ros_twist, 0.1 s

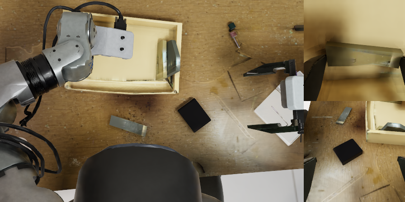R 189 -174 127, -7 87 -49, 100 7 -2, 82. L 286 124 17, -1 3 -100, -100 4 1, 72. Camera 126 11 844, 8 -2 -100, 2 -100 2

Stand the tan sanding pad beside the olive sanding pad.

right_twist: {linear: {x: 0.000, y: 0.000, z: 0.000}, angular: {x: 0.00, y: 0.00, z: 0.00}}
right_gripper: {position: 0.082}
left_twist: {linear: {x: 0.021, y: 0.002, z: 0.015}, angular: {x: -0.02, y: -0.07, z: 0.03}}
left_gripper: {position: 0.062}
